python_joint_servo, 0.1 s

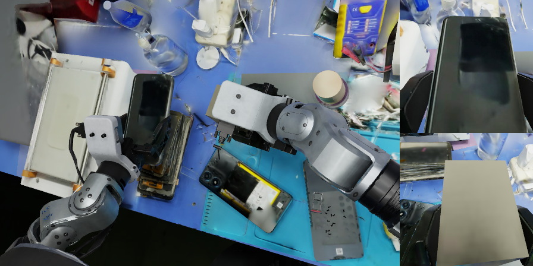R joints -57 -45 42 -16 46 41 25, 283 25 129, 24 79 -56, 96 -29 0, 53. L joints 1 69 1 -50 -89 30 51, 261 181 137, 82 -3 -57, -4 -100 0, 74. Camera 170 -197 718, 12 43 -90, 10 -90 -42
right.servo_j([-0.998, -0.778, 0.739, -0.274, 0.809, 0.713, 0.438])
right.gripper.move(0.053)
left.servo_j([0.019, 1.200, 0.017, -0.869, -1.553, 0.525, 0.889])
left.gripper.move(0.074)

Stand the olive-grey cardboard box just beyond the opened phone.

right.servo_j([-0.986, -0.771, 0.752, -0.263, 0.794, 0.692, 0.438])
right.gripper.move(0.013)
left.gripper.move(0.033)
